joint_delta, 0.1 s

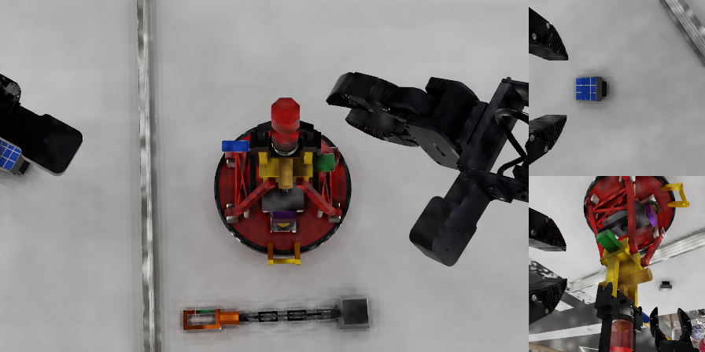R joints -68 -58 95 -101 26 -6 14, 499 -105 212, 45 63 -63, 33 54 77, 32. L joints -58 40 -73 -67 -35 -1 -71, 534 315 104, 10 16 -98, -84 54 1, 64. Camera 203 11 1071, 25 -2 -97, -8 -100 0

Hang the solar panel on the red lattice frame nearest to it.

R501501500500501499500501 L501499500504500499500501
